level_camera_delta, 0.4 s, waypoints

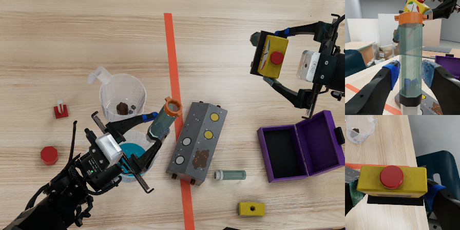R 277 584 370, -74 49 46, 11 -58 80, 66. L 105 677 274, 76 -32 57, 61 1 -80, 27. Camera 865, 17 91 39, 98 -18 0

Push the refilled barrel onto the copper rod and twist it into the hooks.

R385451490453511522459 L500500500500500500473
